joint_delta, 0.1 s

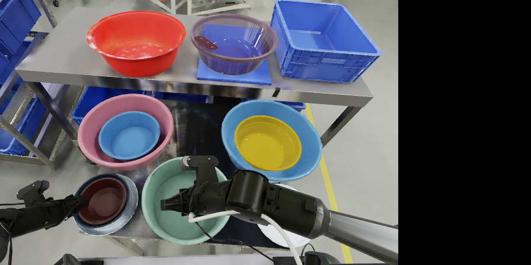R joints 68 80 -70 -5 55 58, 148 18 208, 24 45 -86, -24 88 40, 16. L joints 48 62 -20 -38 50 48, 177 344 64, 45 -18 -88, -33 88 -35, 42. Camera -14 8 701, 60 -4 -80, -1 -100 4

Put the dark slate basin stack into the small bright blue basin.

R500500500500500500499 L488510508492474506499
